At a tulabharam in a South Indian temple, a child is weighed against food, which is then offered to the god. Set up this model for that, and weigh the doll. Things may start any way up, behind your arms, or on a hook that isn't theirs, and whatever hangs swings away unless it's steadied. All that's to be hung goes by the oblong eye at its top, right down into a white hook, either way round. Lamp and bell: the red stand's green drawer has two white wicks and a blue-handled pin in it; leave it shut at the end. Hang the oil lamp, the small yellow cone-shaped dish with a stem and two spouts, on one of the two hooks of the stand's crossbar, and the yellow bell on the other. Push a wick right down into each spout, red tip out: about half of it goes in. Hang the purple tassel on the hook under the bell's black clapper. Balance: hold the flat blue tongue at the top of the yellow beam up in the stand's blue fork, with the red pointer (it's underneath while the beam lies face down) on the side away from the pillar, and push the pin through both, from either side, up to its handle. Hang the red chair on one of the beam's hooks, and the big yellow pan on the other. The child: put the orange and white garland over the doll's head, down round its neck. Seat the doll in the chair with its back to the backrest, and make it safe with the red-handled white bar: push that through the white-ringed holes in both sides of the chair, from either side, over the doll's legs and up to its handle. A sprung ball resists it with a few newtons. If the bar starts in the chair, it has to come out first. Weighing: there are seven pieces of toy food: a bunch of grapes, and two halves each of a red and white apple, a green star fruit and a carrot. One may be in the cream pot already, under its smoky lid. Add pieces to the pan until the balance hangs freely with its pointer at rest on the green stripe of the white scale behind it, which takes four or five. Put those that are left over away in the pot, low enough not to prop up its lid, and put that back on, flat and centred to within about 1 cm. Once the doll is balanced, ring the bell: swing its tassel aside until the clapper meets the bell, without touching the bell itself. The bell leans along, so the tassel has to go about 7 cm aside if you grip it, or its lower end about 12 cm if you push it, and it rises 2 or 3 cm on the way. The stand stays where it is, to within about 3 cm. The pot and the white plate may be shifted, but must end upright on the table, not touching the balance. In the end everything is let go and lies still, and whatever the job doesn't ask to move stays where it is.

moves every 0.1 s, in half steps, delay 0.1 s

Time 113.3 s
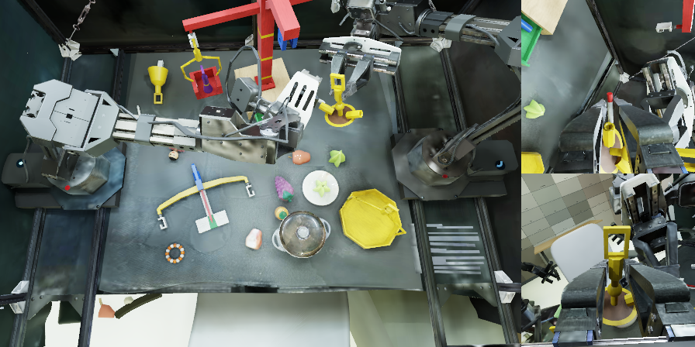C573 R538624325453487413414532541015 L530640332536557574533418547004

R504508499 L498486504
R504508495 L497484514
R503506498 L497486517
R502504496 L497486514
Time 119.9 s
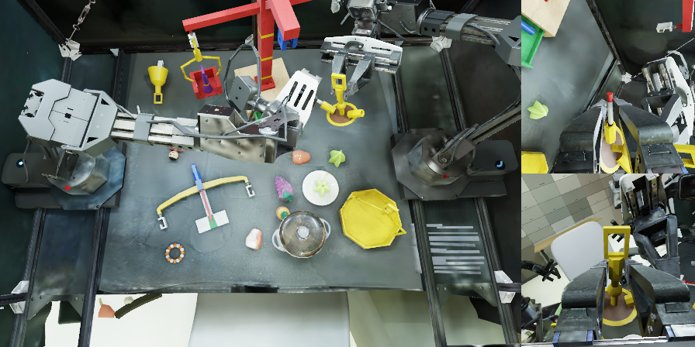C573 R539625325454489412415533540015 L529638333536557574534418547004

L501498497
R503502498 L494500502
R503502498 L495500503
R503502498 L495498503
R504502499 L495500503
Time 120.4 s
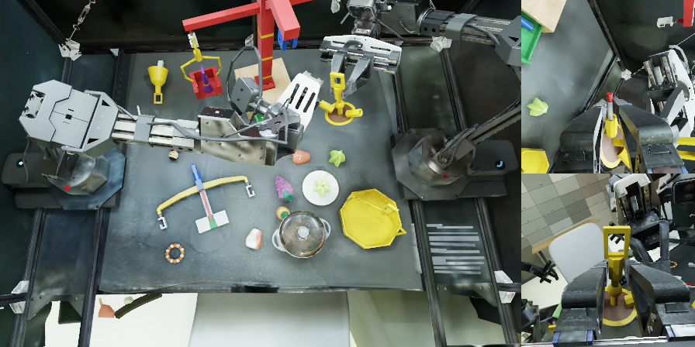C573 R539625325453488412415533541015 L530638332537557574534418546004

R504502499 L497500502
hold
hold
hold
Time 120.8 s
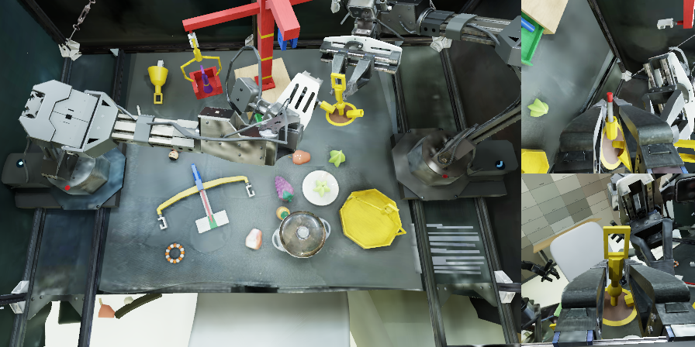C573 R539625325454489412415533540015 L529638332536557574534418546004

hold
L505498497
L512500492
L511502495
L512502492
L513504491
L515504490
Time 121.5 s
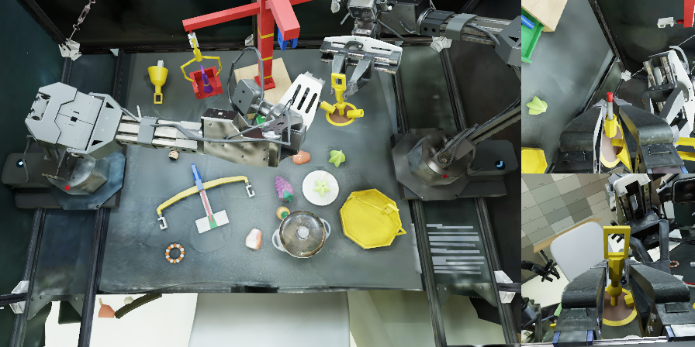C573 R539625325454489412415533540015 L531638332536557574533418547004

L515502490
L515502490
L515504490
L510502493
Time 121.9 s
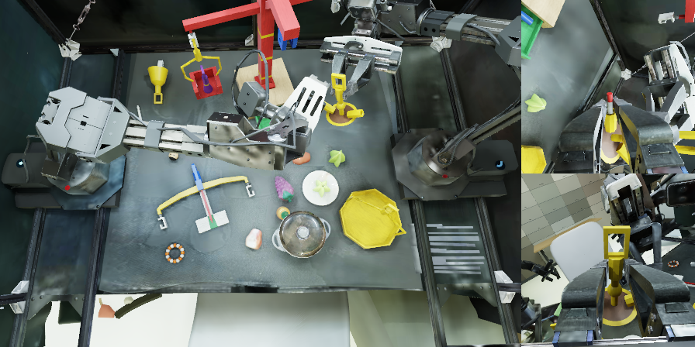C573 R539625325454489412415533540015 L533638330536557574533418547004

L508502494
L505502497
L503502498
L505500497
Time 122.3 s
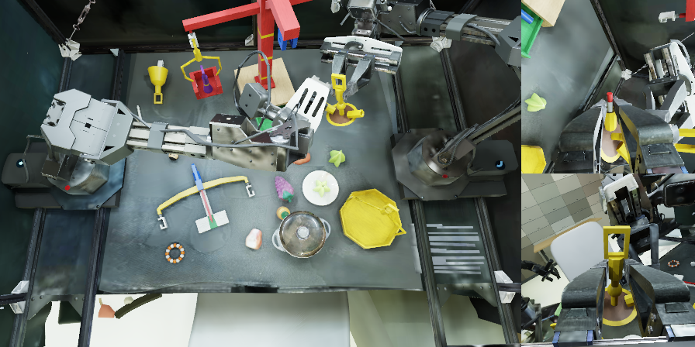C573 R539625325454489412415533540015 L533639330536557574533418547004

L504502495
L503502498
L502502496
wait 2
L502500496
L502498496
hold
L502500499500502500514
L503500498500502500511
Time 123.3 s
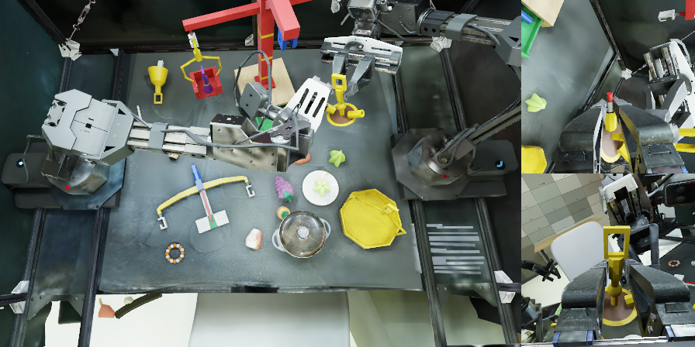C573 R539625325454489412415533540015 L533639330536557574534418546006

L502502496500502500508
L499502496
L495502503
L496502505
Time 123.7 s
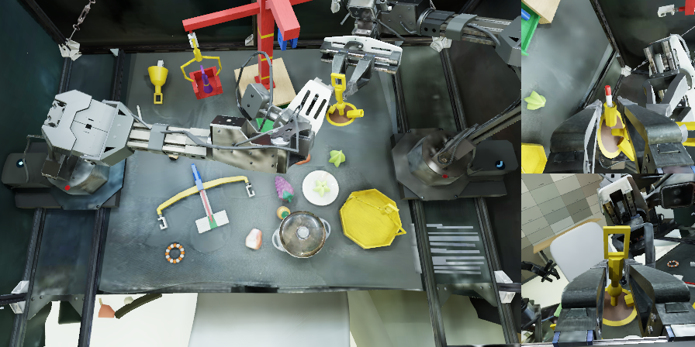C573 R539625325454489412415533541015 L534639329537556574534418545015

L495502503
L495502503
L495500503
L497502502
L497500502
L497500502
L497500502
L497498502
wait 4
L497490488
L490482475
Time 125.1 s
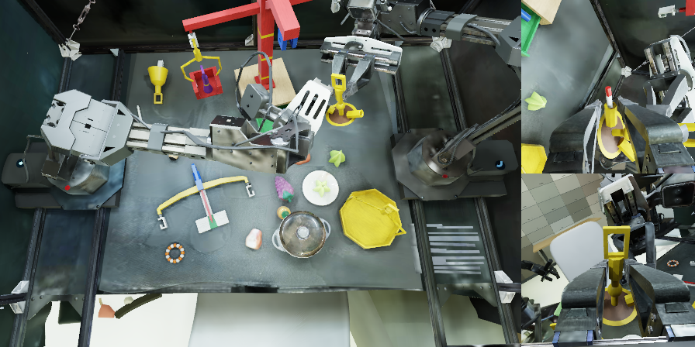C573 R539625325454489412415533541015 L534639330537557574534418546015

L485488467493496500500
L484498455486494500500
L492526474479488497500
L502548503475484495500
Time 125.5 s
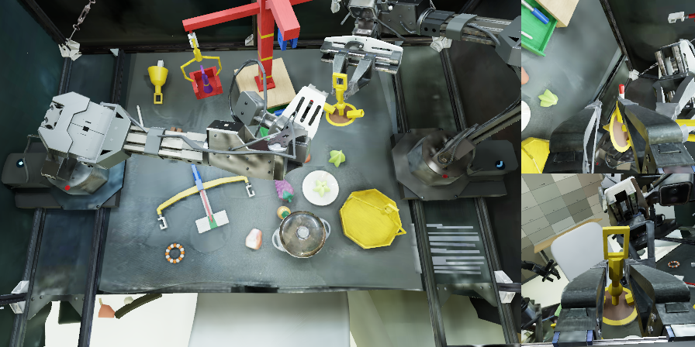C573 R539625325454488412414533540015 L530640323532563571534423554015

R497502499 L508560526477482499500
R497502499 L507572539477480501500
L503576539473480504500
L504568534477484501500
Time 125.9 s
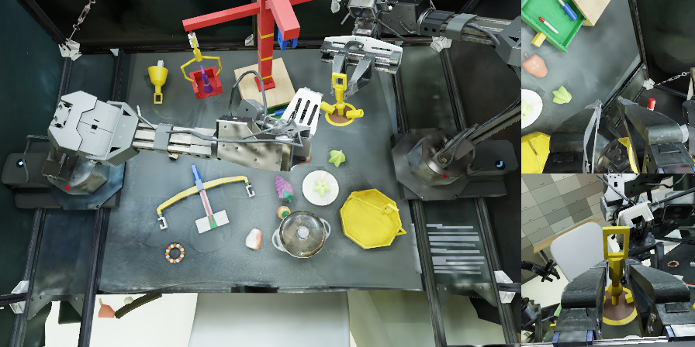C573 R539625325454489412415533541015 L529651327524574563528433569015

L500570536475482502500
L495576535471480503500
L494568531476484504500
L489570534473482504500
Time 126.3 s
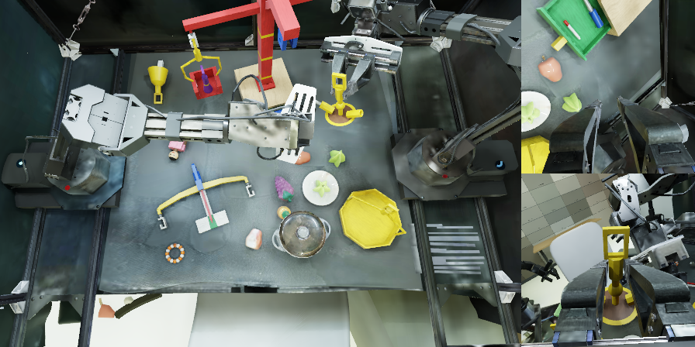C573 R539625325454489412415533541015 L528662332516584552521446582015

L486576533469480504500
L491558526476486504500
L488558528473484504500
L484562526469480504500
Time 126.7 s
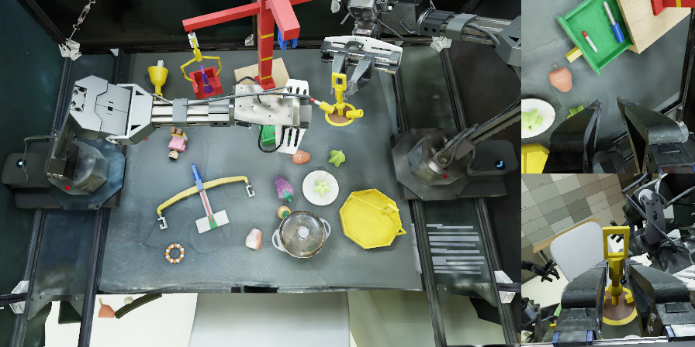C573 R539625325454489412415533541015 L525671336510592538515461591015

L479570529463474503500
L478566532461472503500
R475504485506510498490 L477562530461472503500
R453506474512520497490 L479556526461472500500
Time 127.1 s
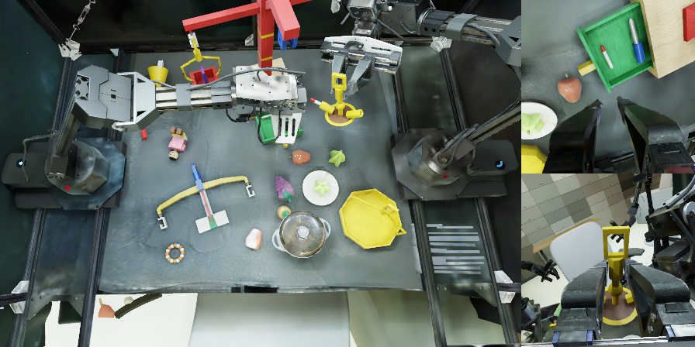C573 R538626325452490413416533543015 L521680340504598517502483599015

R436504459517530496490 L481552522461470500500
R431504452518532495490 L483550521463470499500
R429506456518536495490 L485544520462468497500
R430506461517538493490 L486540519462466497500
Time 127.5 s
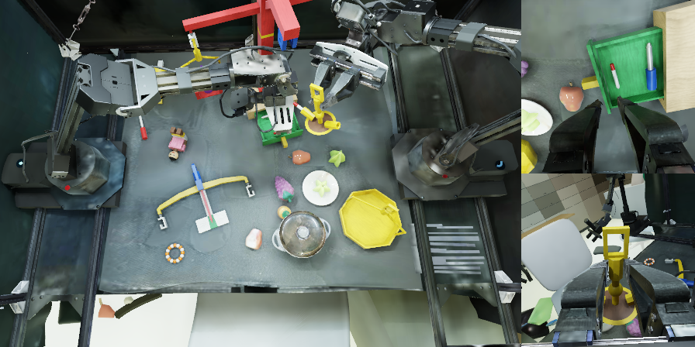C573 R525627319436502423426528562015 L517687342503600495486506599015

R436506471515542494490 L491542518463466496500
R441506477514542493490 L491544516465468495500
R448508484514542493490 L499550506476478497500
R454510490513542491490 L505550497489488498500
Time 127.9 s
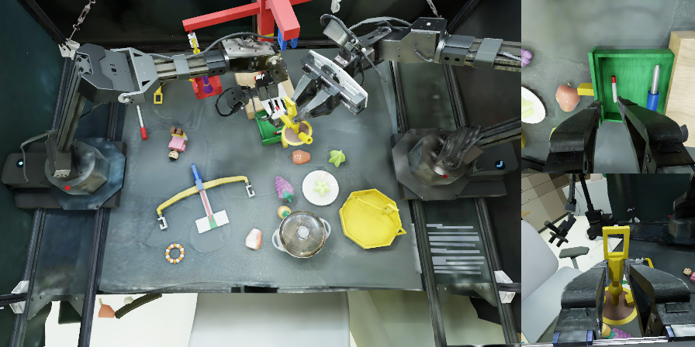C573 R514628315419512442445523581015 L515693345508597476471525592015

R462512497510544490490 L506538491
R466512504510544490490 L505524494
R472516509511544488490 L505514494
R476518511511542488490 L504514499
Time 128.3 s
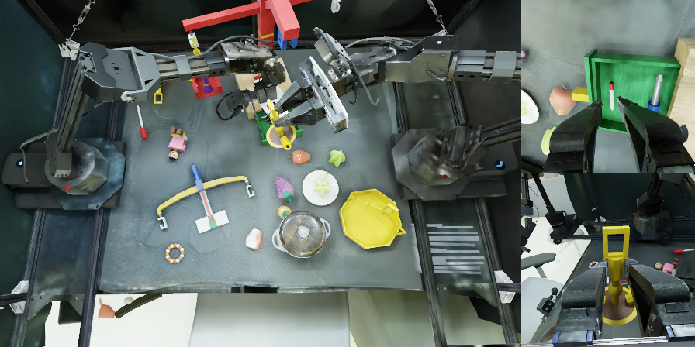C573 R507630315408520466470518594015 L515696345508597475469526592015

R480520516513542487490 L504514499
R482518520514542488490 L503514498
R485514520517540489490 L503508498
R485506520518538490490 L503504498
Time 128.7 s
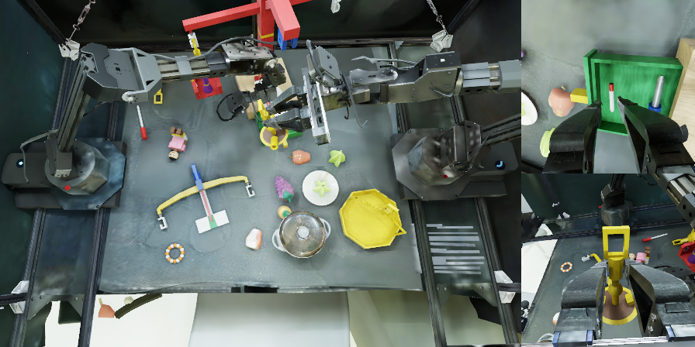C573 R503634319405530493496512599015 L515697345508596475469526591015

R489502512513524494490
R488502511514522495490
R486500512514522495490
R485500510517522496490
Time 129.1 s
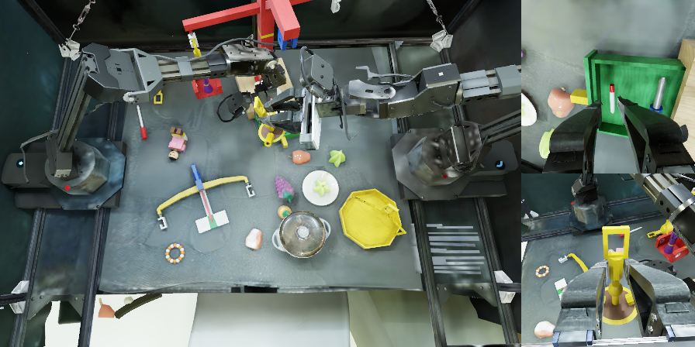C573 R502636321407534510513505599015 L515698344508596475468527591015

R488496503512514497490
R488494503512512499490
R486492505513514498490
R485494503515516497490
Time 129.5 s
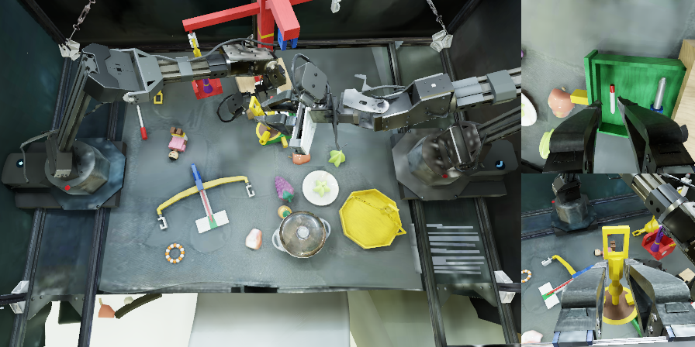C573 R500637323409536522523499597015 L515698344508596475468527591015

R485494503516516499490
R489494502512510499490
R491490501508504502490
R494488499
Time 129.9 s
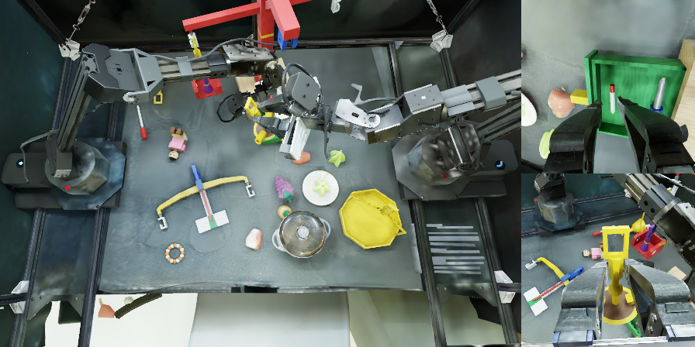C573 R499638323412536530530493595015 L515698344508596475468527591015

R496488498
R495486496
R495486496
R495490496
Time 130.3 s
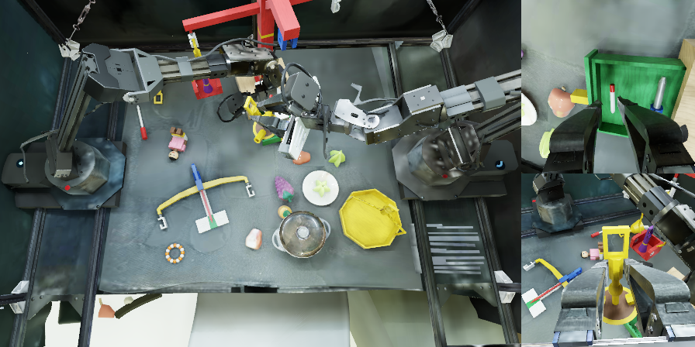C573 R498637323412535530530492595015 L516698344508596475469527591015

R497494499
hold
hold
hold
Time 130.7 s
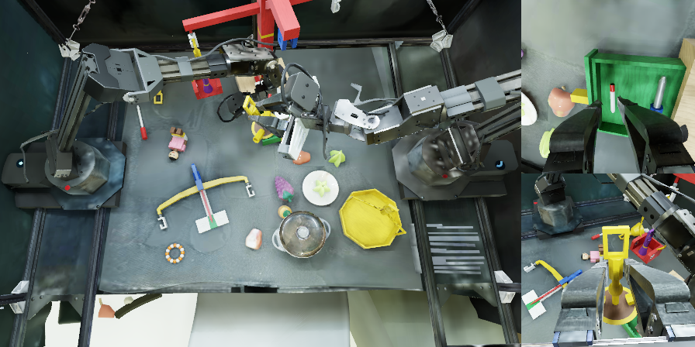C573 R498637323411535530529491595015 L516698344509596475469527591015

hold
L498506504
L497512509
L498520504
L496524501
L494520499
L493518497
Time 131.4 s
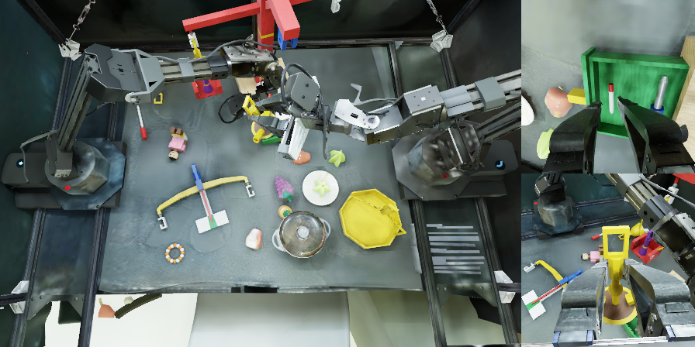C573 R498636323411535530529491595015 L517700345510596475468526591015

L494524495
L491522494
L494522495
L493524493
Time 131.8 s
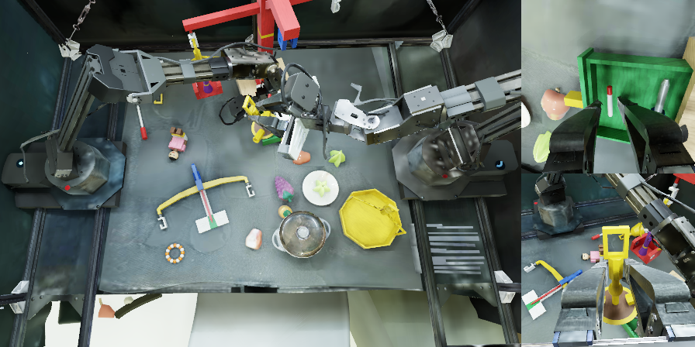C573 R498636323411535530529491595015 L517702345510596475468526591015

L493518493
L491512494
L491512494499504506495
L491510494499504506495
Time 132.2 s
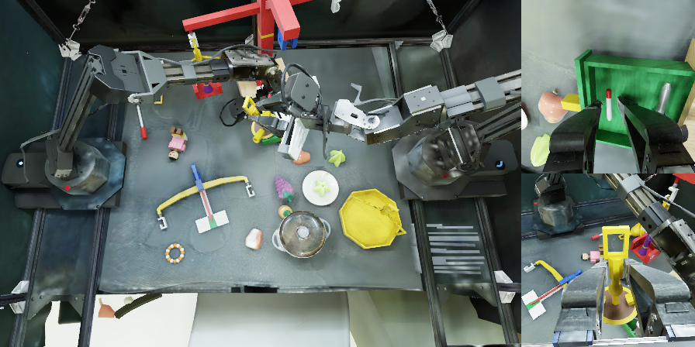C573 R498636323411535530529491595015 L517703345510596475468526591013

L492508496
L497510495
L497508495
L497508495
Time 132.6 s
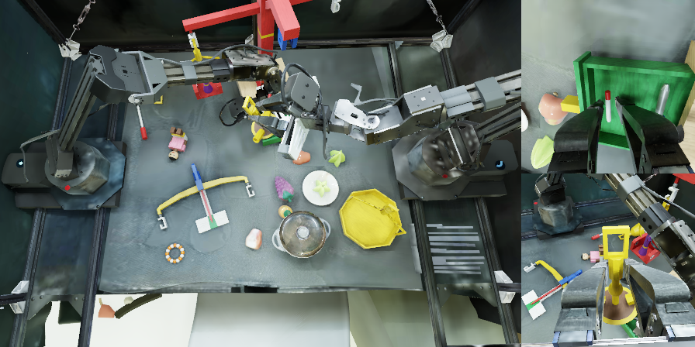C573 R498636323411535530529491595015 L516703344509596475468527591010

L495506496
L497508499
L496506501500500500490
L496506501500500500490
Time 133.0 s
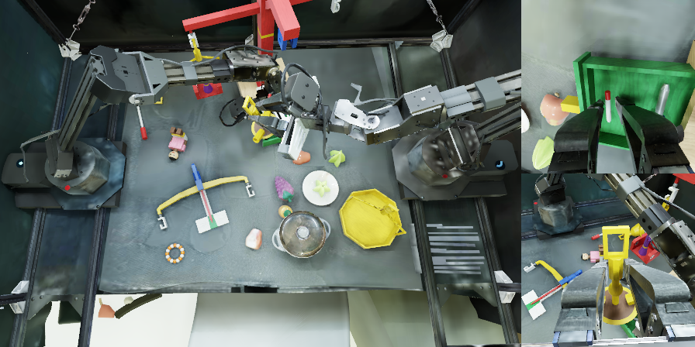C573 R498636323411535530529491595015 L516703344508596475469527591005

L496506501
L497504502
L497504502
L496506501
L496506501
L497504502
L497504502
L497504502
L497504502
L497504502
L495504503
L497504502
L494506502
L497504502
L497504502
L497504502
L497504502
L497504502
L497506502
L497504502
L496504501
L497488507
L498472511
R522492504 L494446516497498499496
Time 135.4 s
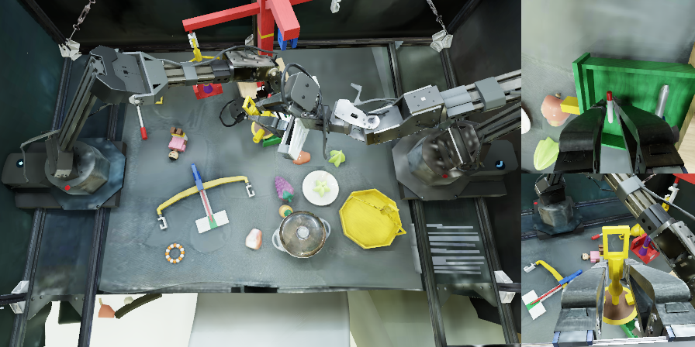C573 R498636323411535530529491595015 L515703343507596474470527591005

R544484508 L499420520497496495496
R568478511 L502408506489488488496
R582482514 L503398493482480481496
R569490513 L504412488482480481496
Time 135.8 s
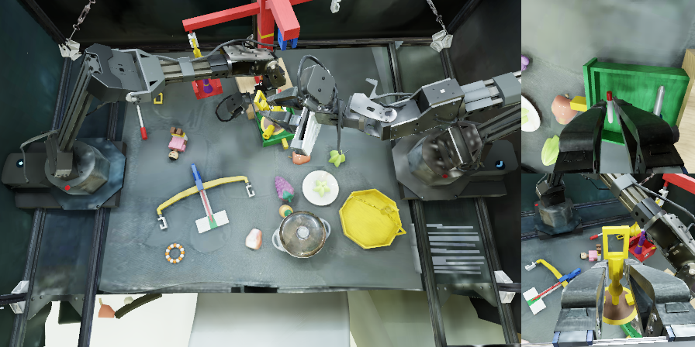C573 R506632324411534530529492595015 L514696342508594468467533588005

R569496513 L501422480479476480496
R574502510 L499426470475472481496
R576506511 L499422470471466479496
R566510508 L497424468471464479496
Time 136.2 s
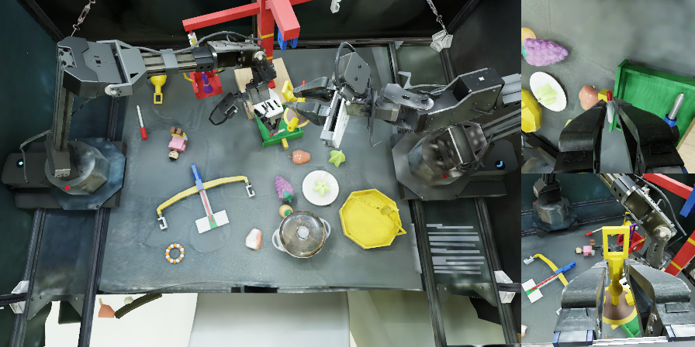C573 R518629327411533531530492595015 L512688335519587455460549578005

R540516502 L496422466469466480496
R521518498 L497420463469466480496
R508520497 L496416459468468478496
R503516498 L496412455468468478496
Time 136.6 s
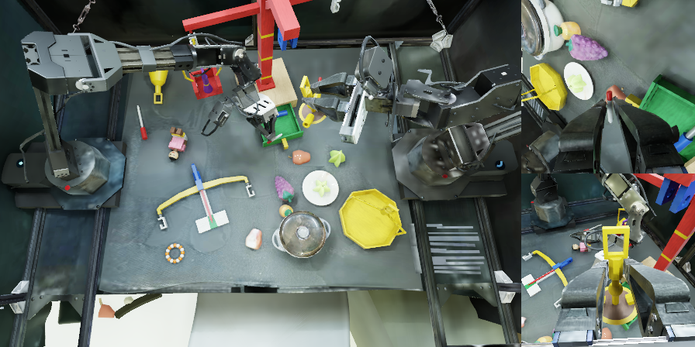C573 R523628328411533531530493595015 L510680327535576445453565559005

R502518496 L494410453466470479496
R502516496 L493408451465472478496
R502514496 L497432468477480484496
R502512499 L495432467479480483496
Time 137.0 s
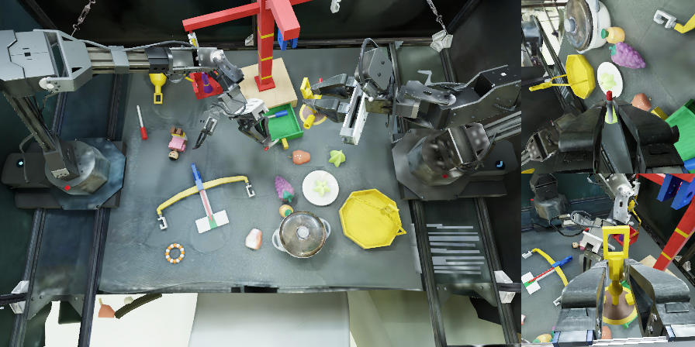C573 R524630327411534531530492595015 L508669319549561438453579539005

R500508500 L490426464473476482496
R477506499 L485412457468474478496
R454506497 L482412456466472479496
R429500492 L480418463466472479496
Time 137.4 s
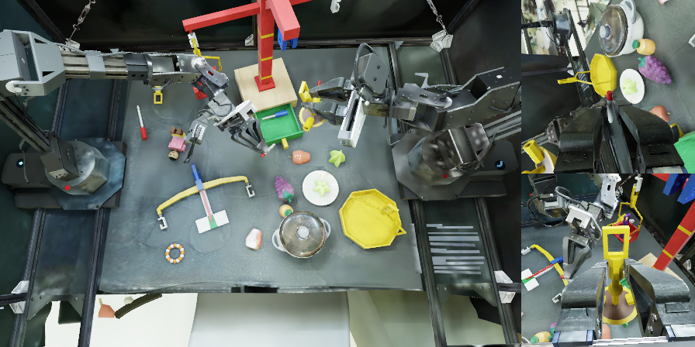C573 R521633326412536530529490595015 L505659311562545436457588520005

R419492492 L478426471469474483496
R432490496499502506490 L483442482474478486496
R440492497499502506490 L483446490479480487496
R448494499 L482454495480480489496
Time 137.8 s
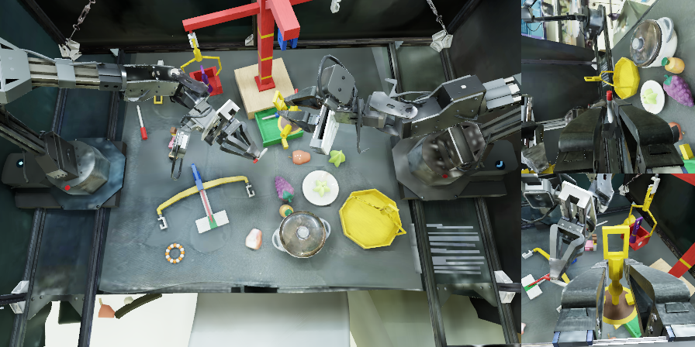C573 R510635324412537530529491595015 L501651306572531438462593502005

R454494500 L482456495480482489496
R461490503 L486462497483484490496
R473486504 L491472501488490493496
R477482506499502506490 L492476503489490495496
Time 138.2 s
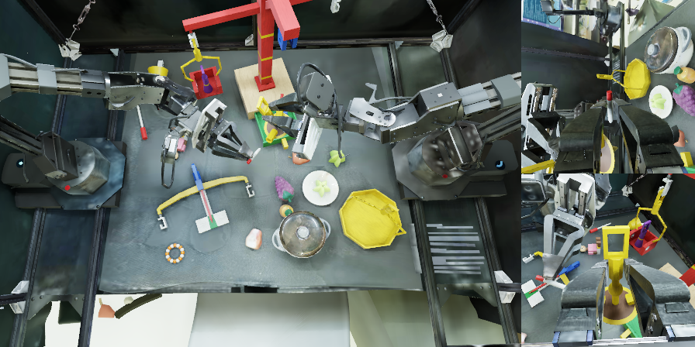C573 R503637323412537530528490595015 L498646304578522441467594492005

R479484505499502506490 L492476503489490495496
R480486506499504506490 L491476504489488495496
R482484505499502506490 L489478502489490495496
R483484504 L492480503491490494496
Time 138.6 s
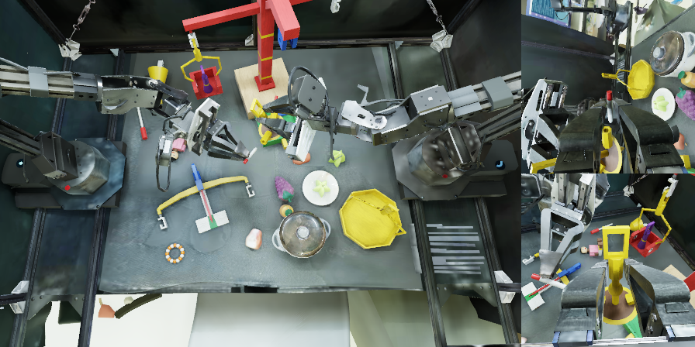C573 R501639323412537530528490595015 L497644303580518443469594486005

R483482504499502506490 L492482503492490496496
R483482507499502506490 L493480505492490496496
R485482506499502506490 L493482505492492496496
R490480507499502506490 L497488507493494497496
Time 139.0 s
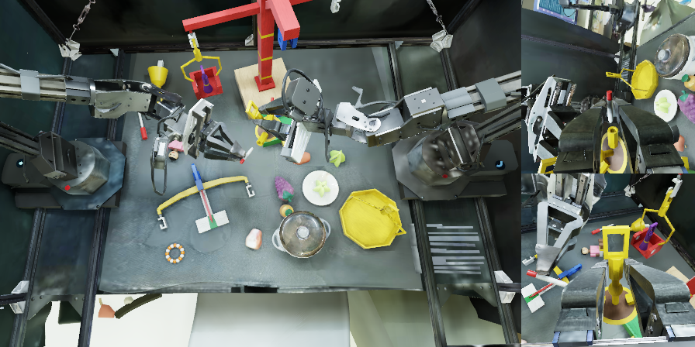C573 R499639322412537530528490595015 L495643303583514446472594482005

R493478507497504507490 L500488507
R495476506497502507490 L501490504
R495478506499502506490 L502488506
R496476508499502506490 L502488506
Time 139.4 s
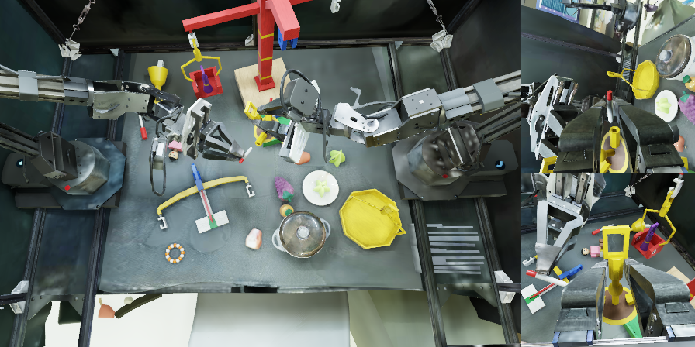C573 R498639322412536530528490595015 L495642303583514446472594481005

R497480507 L502492506
R497488507 L499496503
R499492503 L501498502
R501494502
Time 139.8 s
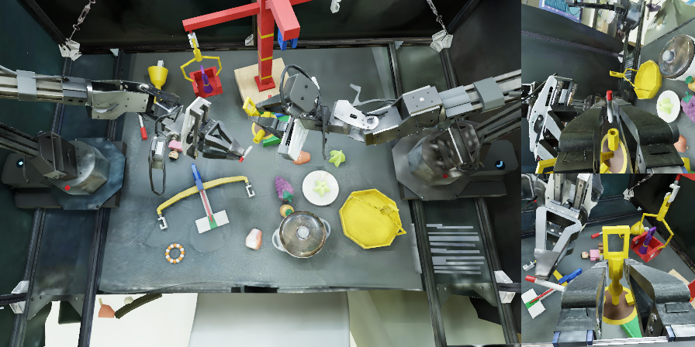C573 R498637323412535530529491595015 L495641303584513447473594480005

R502496499
R501496502
R500496500
hold
hold
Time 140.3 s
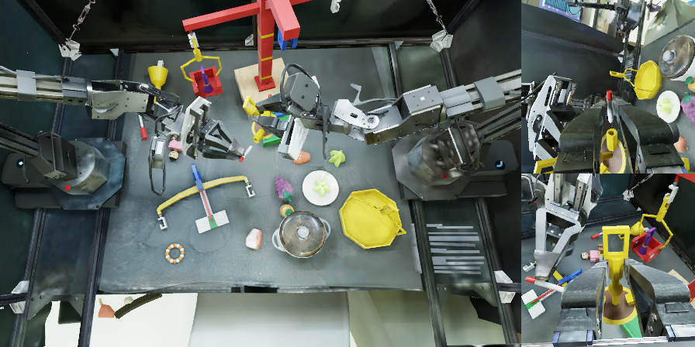C573 R498637323411535530529491595015 L495641303584513447473594479005

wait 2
L502502506501498502496
L507504510503496501496
L507506514
L510506518504494499496
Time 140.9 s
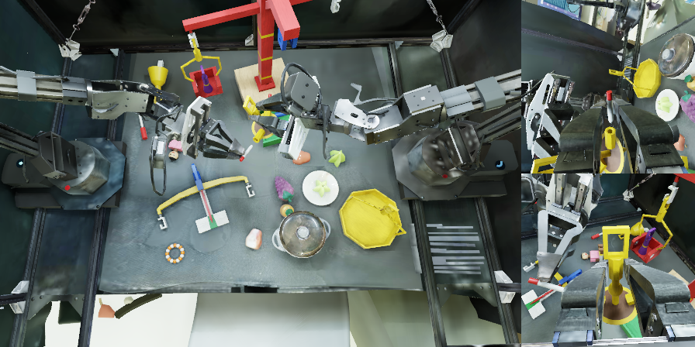C573 R498637323411535530529491595015 L495642304584514448472594479005

L512508518504494499496
L511508517
L509506513
L510504510
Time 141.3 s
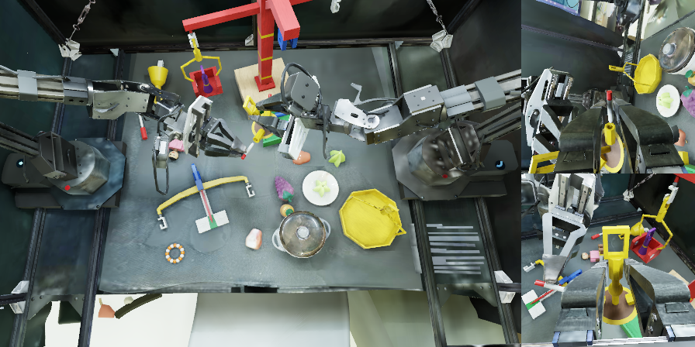C573 R498637323411535530529491595015 L496642305585514450472594480005

L508502509
L506500508
L506500505
L505502507
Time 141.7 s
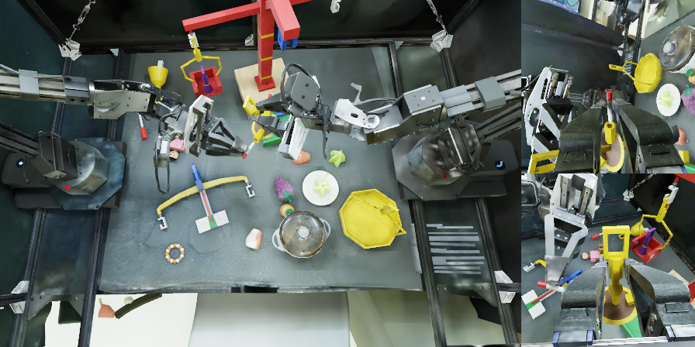C573 R498637323411535530529491595015 L497643306585514450473594480005

L502502503
hold
hold
hold
